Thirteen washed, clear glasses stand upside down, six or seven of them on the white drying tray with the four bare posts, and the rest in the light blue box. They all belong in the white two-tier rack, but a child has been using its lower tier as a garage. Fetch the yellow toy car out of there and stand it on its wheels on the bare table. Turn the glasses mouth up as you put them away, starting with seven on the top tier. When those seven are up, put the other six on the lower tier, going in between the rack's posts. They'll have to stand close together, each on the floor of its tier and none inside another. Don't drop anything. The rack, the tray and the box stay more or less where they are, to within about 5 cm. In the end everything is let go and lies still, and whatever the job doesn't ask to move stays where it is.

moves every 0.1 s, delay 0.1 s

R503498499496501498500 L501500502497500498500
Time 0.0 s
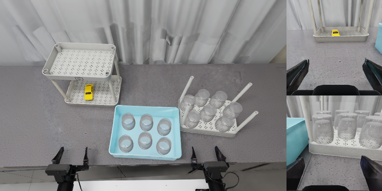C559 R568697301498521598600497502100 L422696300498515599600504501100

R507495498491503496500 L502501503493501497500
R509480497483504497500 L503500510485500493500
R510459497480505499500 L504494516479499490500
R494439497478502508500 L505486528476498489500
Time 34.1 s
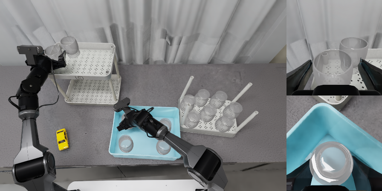C559 R479700336470587539579500561063 L403636387507522597600501493083

R505452493500502503490 L499506470493501492500
R509435489499506511490 L504497457494500481500
R512420486499511518490 L509490449495498471500
R512399497505517532490 L530486444492499459500
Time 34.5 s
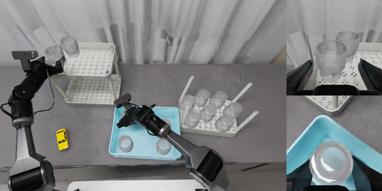C559 R482684335465585541584508554063 L406632372510524597598481495083

R510385507510521543490 L548486443490501452500
R507375520516522555490 L563490448486504445510
R504370528520522562490 L572495453482507442510
R498376531522518567490 L576499463478509440505
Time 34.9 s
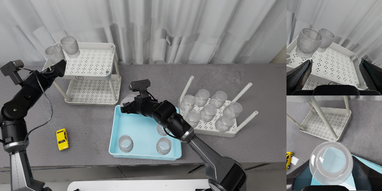C559 R485650343442551563580548535063 L427621353526521594570429497092

R493381530523514569490 L576501471475511439500
R476403521522505564490 L569504481474512443500
R462422511520498558490 L563505488474512447500
R462450504517495541490 L546509497478510461500
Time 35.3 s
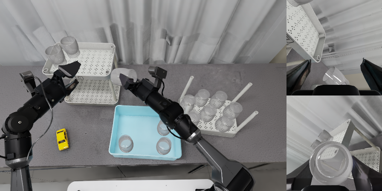C559 R475627354433499574542582539063 L449616343548517586518402509092

R466469498512494528490 L532511503482507473500
R482473494510496516490 L516513508488504485500
R496467491509498512490 L508515510491503492500
R504459488510499510490 L504515512493502496500
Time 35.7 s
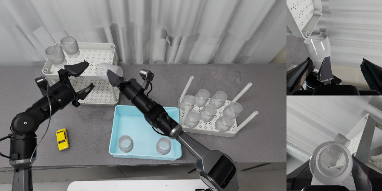C559 R467631356431492572532586540063 L454615341554515583503401516092

R506455486511499510490 L503515512494502497500
R506456486511499509490 L503516512494502497500
R506457486510499509490 L503516513494502497500
R505463488508500508490 L502515512495501498500
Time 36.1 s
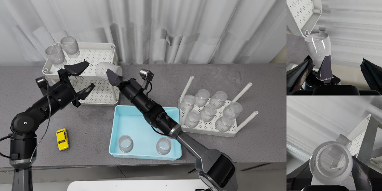C559 R467627355431487571529585544063 L455615342554515583502401517092

R504472490506500506490 L501513509496501499500
R503486495503500503490 L501508505
R501498499 L501503501
R499504501 L501500499
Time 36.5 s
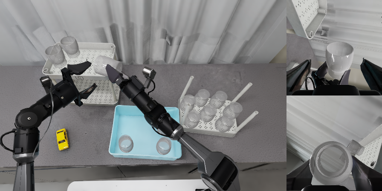C559 R468619352432478570523584549063 L455619344555518582501402521092

R499506502
R499505502
R499505502
R499505502
R499505502
R499505502
R499504502
R499503501
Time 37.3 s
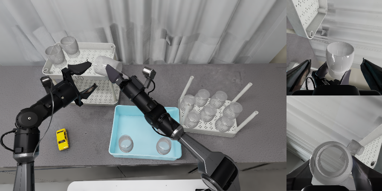C559 R468619352432479570523584549063 L455619344555518581501402521092

R500503501
R500502501
hold
hold
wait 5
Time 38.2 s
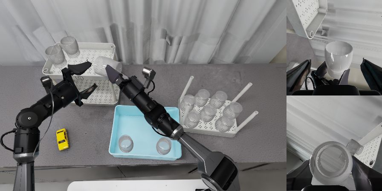C559 R468620352432479570524584548063 L455619344556518581501402521092

L504499507
L508498515501498500500
L513496524502498500500
L513495531503496500500
L511495531503496500500
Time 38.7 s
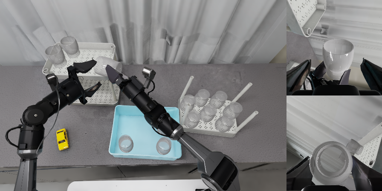C559 R468620352432479570524584548063 L461619350556518581502402520092

L509494527503496500500
L506492520503497500500
L503491515503497501500
L499491510503497501500
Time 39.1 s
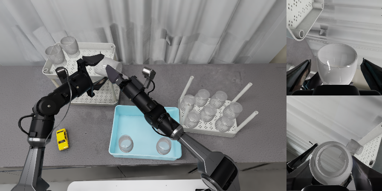C559 R468620352432479570524584548063 L465620355556518581502402520092

L496492507503497500500
L495492505503497500469
L495492505503497500469
L495492504503497500483
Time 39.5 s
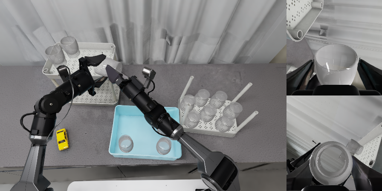C559 R468620352432479570524584548063 L465620356556518581503402521069

L494491504503497500493
L494492504503497500492
L494492504503497500492
R497508501498500498520 L493486503505496498490
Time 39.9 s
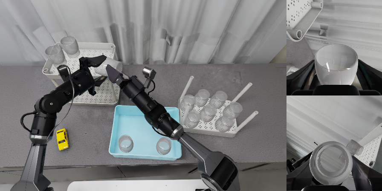C559 R468619353432479570524584549066 L465619356556518581503402520070

R495516503496499495520 L492480502506496497490
R499515501496499496512 L490483502505497497490
R503514500496500497500 L489488499503499498490
R509515497496500498500 L486491501501499497490
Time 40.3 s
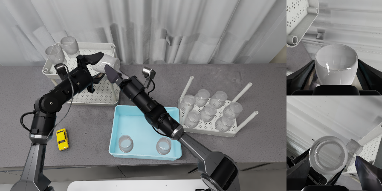C559 R469620352432480570525584548081 L462617358552515584502401517070

R513515495496500498500 L483491503500499496490
R516514493497500497500 L480489507503499500490
R517514491497501497500 L477487511506498504490
R523522488496503490500 L474486516512497518490
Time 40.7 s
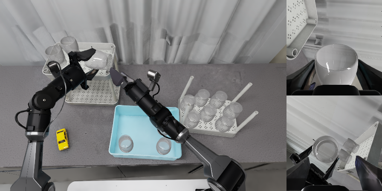C559 R475622349432482571527584547081 L453615364547513587504401512070

R529532487495505483500 L473486519516496530490
R539552486496507464500 L478488518519497539490
R546569485496508447500 L482490517519497544490
R544575488497505441500 L489492516519499546490
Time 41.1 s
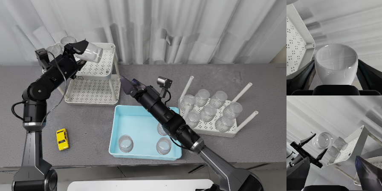C559 R487630343434501575553572546081 L445614372539514591538408497070

R529562493497501454500 L495492507513500531490
R525563491496496452500 L499492507513501532490
R528572488492491447500 L500491510514501536490
R536581486489487439500 L498490514516501545490
